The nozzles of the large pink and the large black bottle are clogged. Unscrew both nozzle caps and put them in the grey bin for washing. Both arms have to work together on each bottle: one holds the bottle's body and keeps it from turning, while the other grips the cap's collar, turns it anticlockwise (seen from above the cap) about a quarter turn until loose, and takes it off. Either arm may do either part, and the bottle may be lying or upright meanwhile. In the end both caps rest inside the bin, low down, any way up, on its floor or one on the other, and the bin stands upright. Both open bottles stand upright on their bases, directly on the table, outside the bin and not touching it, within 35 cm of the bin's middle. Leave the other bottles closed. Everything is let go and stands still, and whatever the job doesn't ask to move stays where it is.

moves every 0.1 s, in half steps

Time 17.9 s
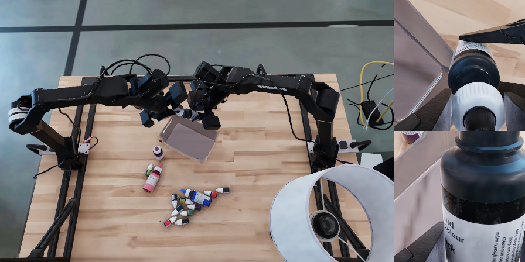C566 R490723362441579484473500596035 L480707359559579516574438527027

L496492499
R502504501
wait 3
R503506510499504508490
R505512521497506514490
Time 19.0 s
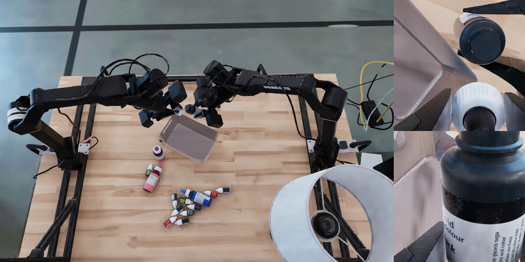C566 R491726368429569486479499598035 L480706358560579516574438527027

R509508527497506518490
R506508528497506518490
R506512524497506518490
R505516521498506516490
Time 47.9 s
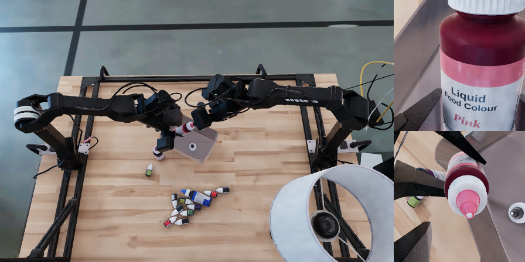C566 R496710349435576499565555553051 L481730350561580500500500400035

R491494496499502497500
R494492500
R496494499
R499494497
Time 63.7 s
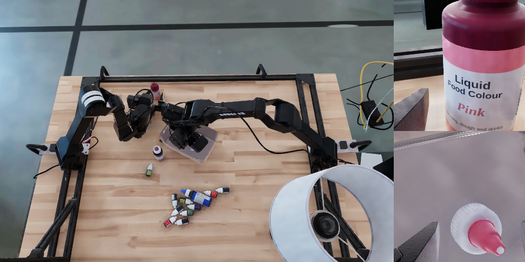C566 R477752355466594505428470562042 L451750406525521595597501474051

L502496501
L502496501
R502490501 L502488501
R500476500 L502480501
R500468500 L502478501
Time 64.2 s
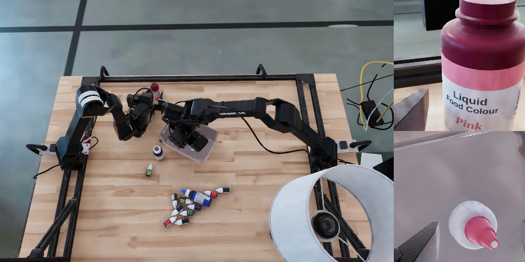C566 R477749355466594505428470562042 L451748406525520595597500474051

R500466500 L500478500
R503480499 L502482501
R500480500 L502482501
R500474500 L501480498
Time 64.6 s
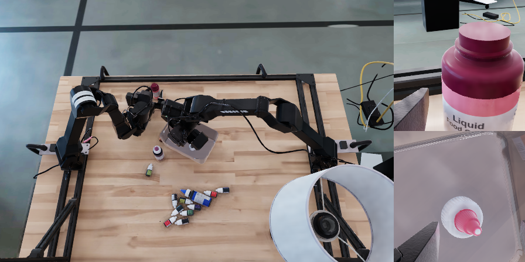C566 R476744355466594505428470562042 L451745406525520595597500474051

R500470500 L500478500
R501468498 L500478500
R501478498 L502484501
R502478501 L500484500
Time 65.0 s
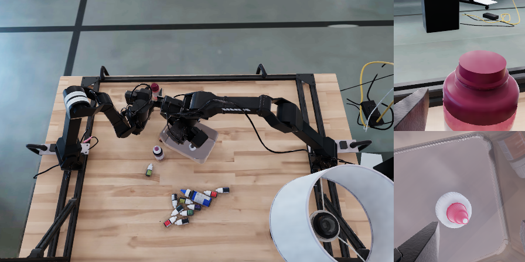C566 R476739354466594505428470562042 L451741406525520595597500474051

R500474500 L500480500
R500470500 L502478501
R500468500 L502478501
R502482501 L502482501
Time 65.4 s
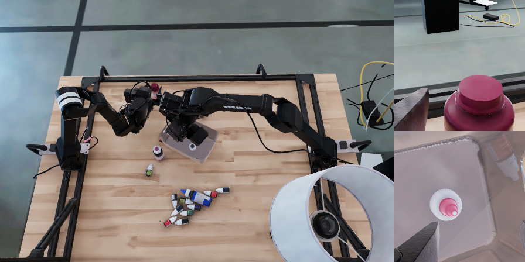C566 R476733355466594505428470562042 L451738406525521595597501474051

R502494501 L500492500
hold
hold
hold
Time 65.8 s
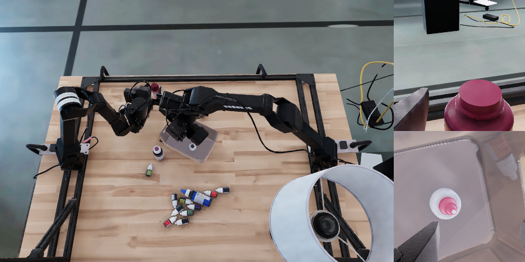C566 R476733355466594505428470562042 L451738406525521595597501474051

hold
hold
hold
hold
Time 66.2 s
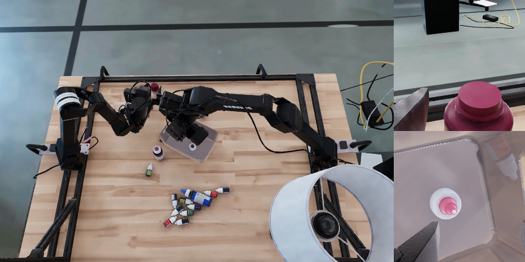C566 R476733355466594505428470562042 L451737406525520595597500474051

hold
hold
hold
hold
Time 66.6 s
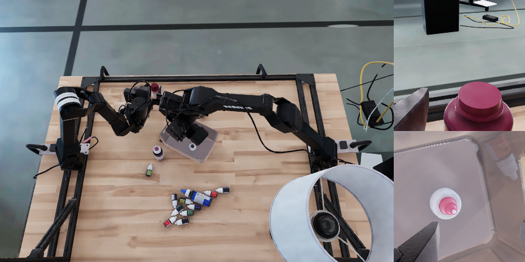C566 R476733355466594505428470562042 L451737406525520595597500474051

done
